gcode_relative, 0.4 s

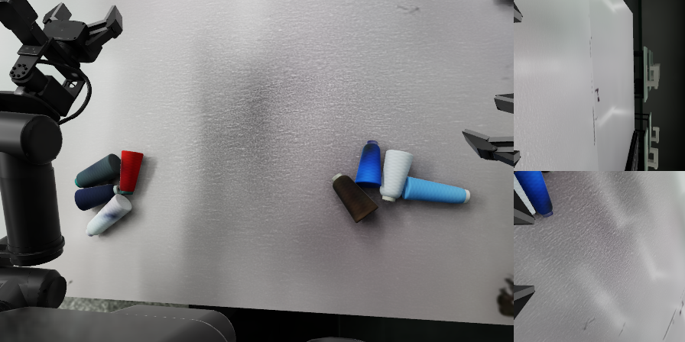R 303 -455 189, 53 52 -66, 73 -68 6, 60. L 560 214 203, 95 -16 -28, -16 -99 0, 107. Camera 150 -199 698, 16 17 -97, 1 -98 -17

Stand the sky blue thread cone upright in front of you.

T1 G91 G1 X-29.3 Y-16.4 Z-20.5 A-2.1 B1.9 C8.3 S59.1
